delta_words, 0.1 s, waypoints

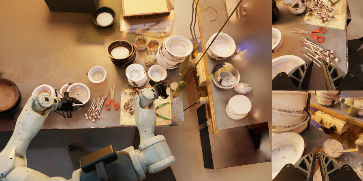R 181 1320 464, 56 60 57, 71 1 -71, 5. L -327 1249 309, 60 79 13, 22 0 -98, 17. Camera 1377, 0 95 31, 100 0 0

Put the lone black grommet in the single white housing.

R left 2 up 26 away 31 tipaway 3 ccw 6 tipright 5 close 3 L right 0 open 1
